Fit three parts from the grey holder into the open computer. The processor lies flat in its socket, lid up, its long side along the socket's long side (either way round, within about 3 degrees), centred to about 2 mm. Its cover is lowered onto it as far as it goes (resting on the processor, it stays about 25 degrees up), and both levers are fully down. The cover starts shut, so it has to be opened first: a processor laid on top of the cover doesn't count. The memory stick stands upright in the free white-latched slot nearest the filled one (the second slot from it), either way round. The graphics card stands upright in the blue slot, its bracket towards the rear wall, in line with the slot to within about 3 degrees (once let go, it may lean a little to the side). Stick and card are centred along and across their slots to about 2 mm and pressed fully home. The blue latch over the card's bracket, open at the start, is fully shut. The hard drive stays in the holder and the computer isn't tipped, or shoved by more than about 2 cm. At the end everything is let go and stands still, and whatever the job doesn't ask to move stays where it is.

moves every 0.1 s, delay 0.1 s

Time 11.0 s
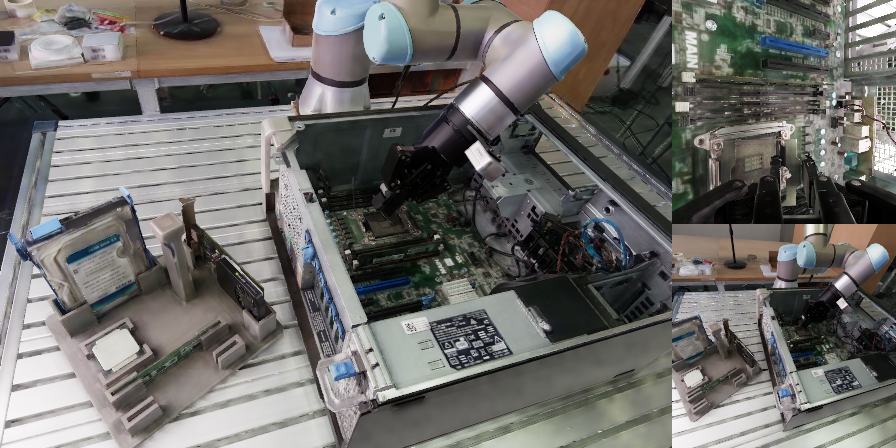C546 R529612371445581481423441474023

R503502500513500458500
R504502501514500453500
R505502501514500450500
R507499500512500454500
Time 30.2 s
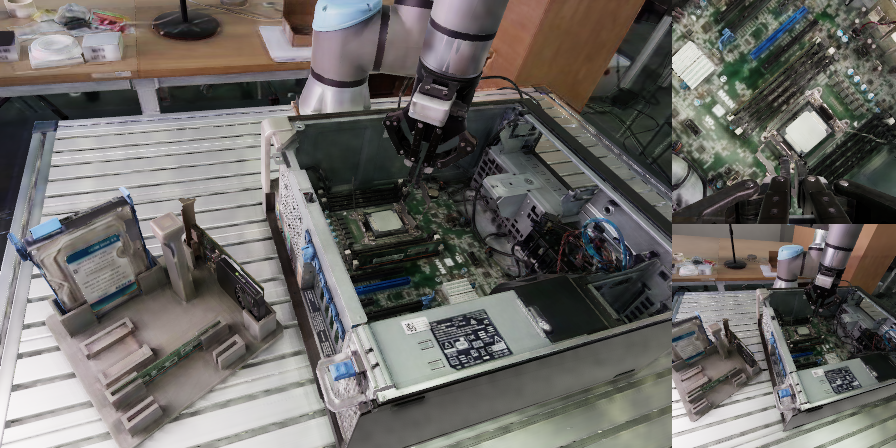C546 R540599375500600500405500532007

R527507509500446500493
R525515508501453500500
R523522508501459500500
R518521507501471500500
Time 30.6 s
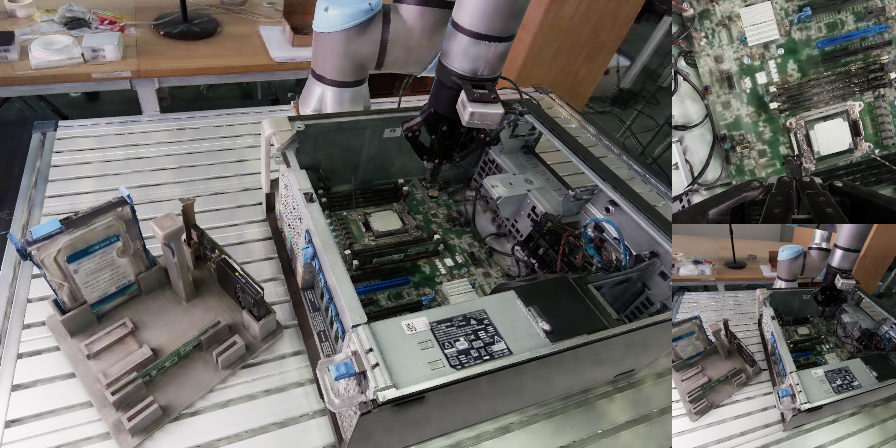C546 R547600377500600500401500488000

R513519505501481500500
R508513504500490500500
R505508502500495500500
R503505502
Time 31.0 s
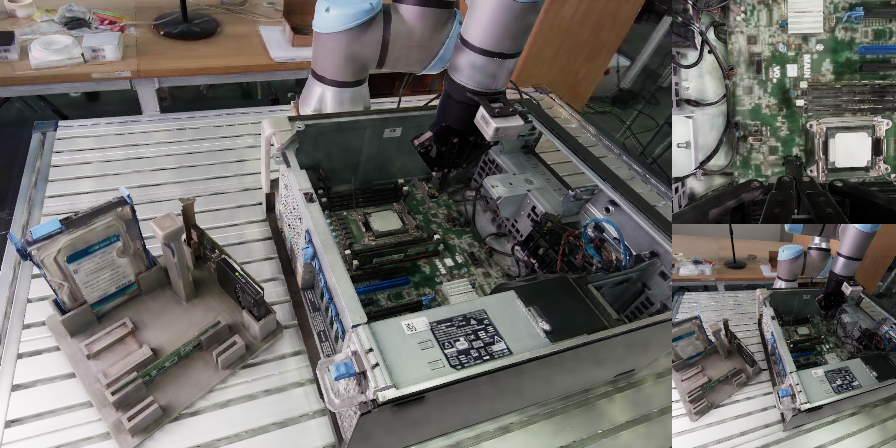C546 R550604378500600500405500469000

R502503501
R501502501
R500502501
hold
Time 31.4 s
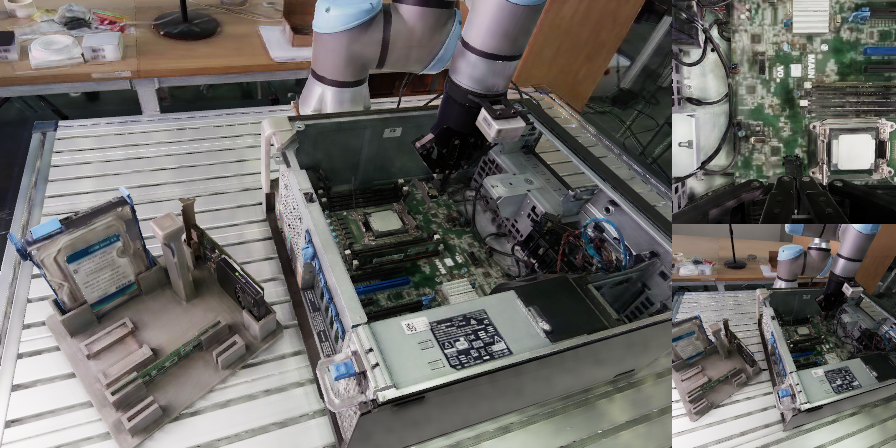C546 R551605378500600500405500468000

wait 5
R498500499
R496500498
R491498496
R486496495
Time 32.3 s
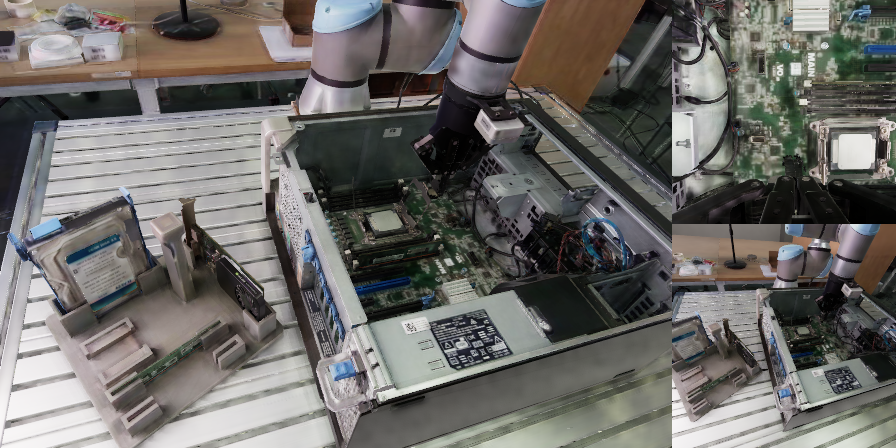C546 R550605379500600500405500468000

R479494493
R474493492
R469496490
R466499489
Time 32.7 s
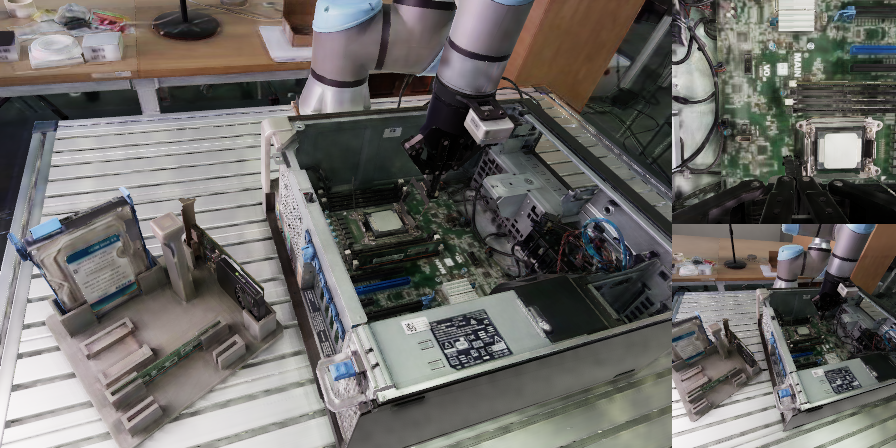C546 R546605377500600501405500468000

R465504488
R465509489
R468514490
R470518491
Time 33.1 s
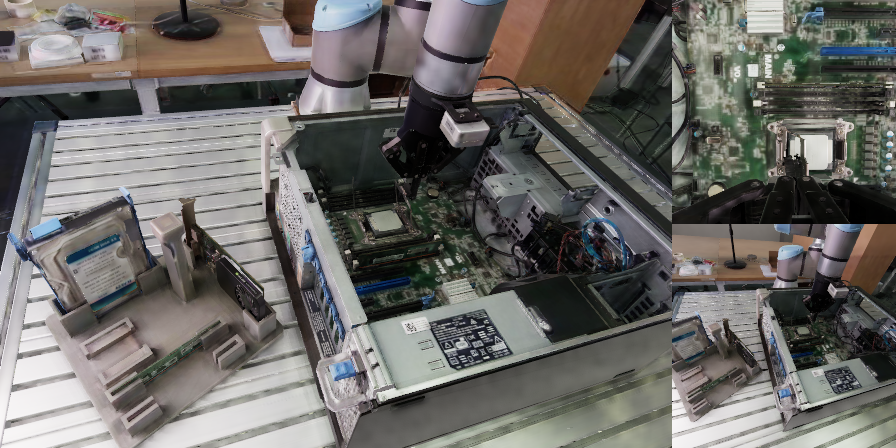C546 R538605374500600500405500468000

R476519493
R480519494
R485517496
R489515497
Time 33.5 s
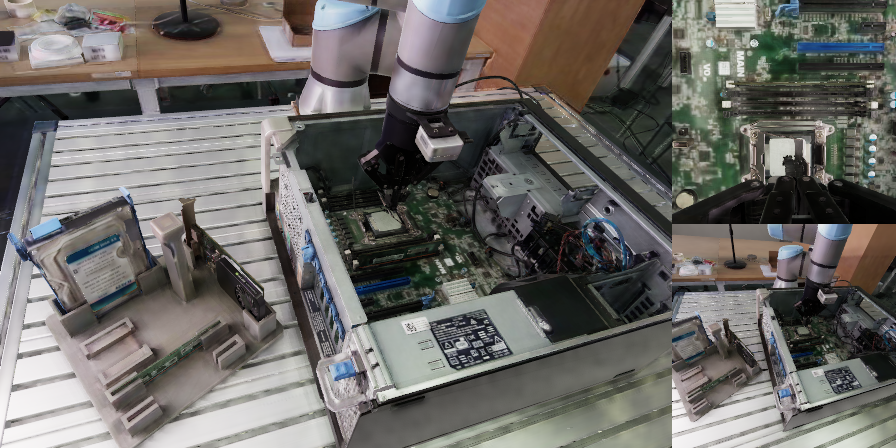C546 R531610372500600500405500468000

R492512498
R494510498
R496507499
R497505499
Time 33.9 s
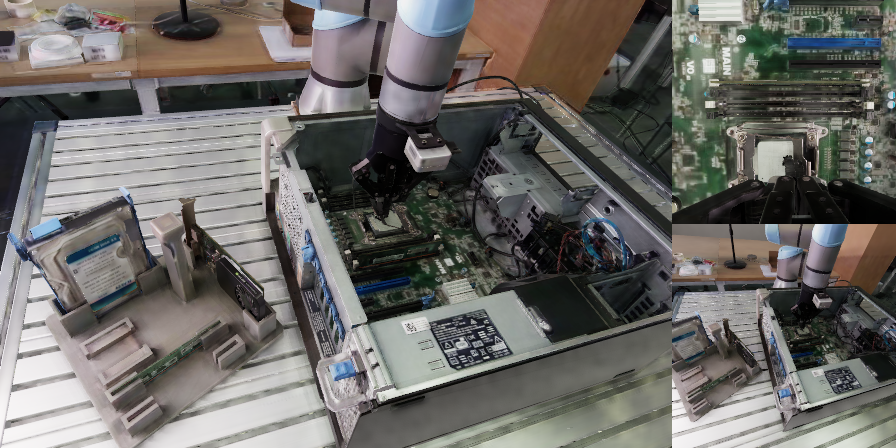C546 R529613371500600500405500468000

R499503499
hold
hold
hold
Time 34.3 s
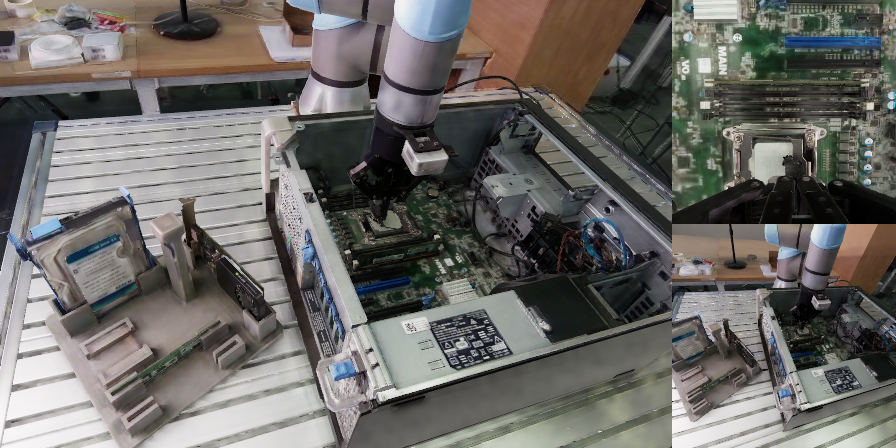C546 R529614371500600500405500468000

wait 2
R498492500
R496485500
R482479501504500501500
R468476500507500502500
R459477503509500502500
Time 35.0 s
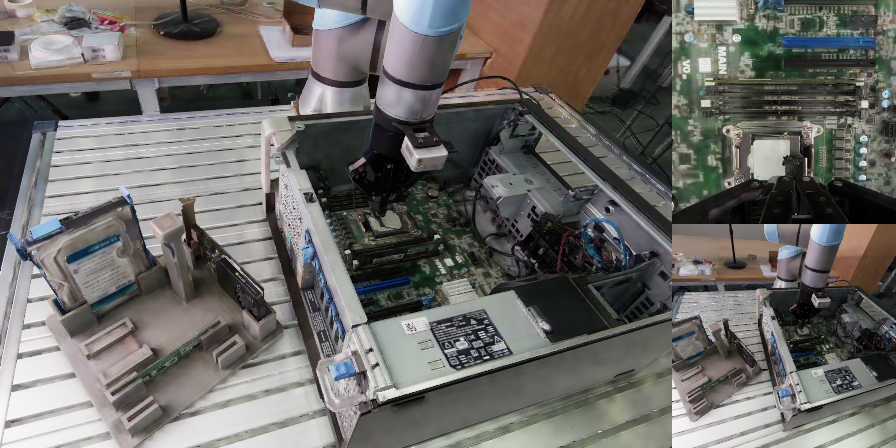C546 R527611371499600502405500468000

R453479506509500503500
R457485515507500502500
R461491523505500501500
R478494522
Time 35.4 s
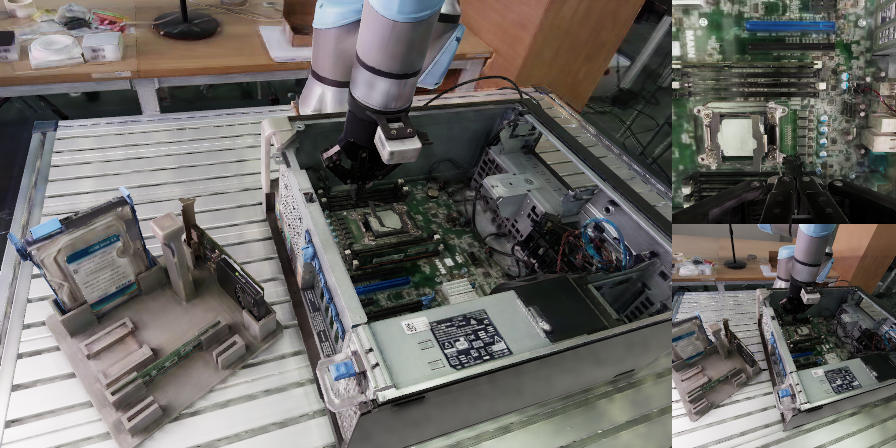C546 R517607372497600509405500468000

R494495520
R510496516
R520496513
R528498512
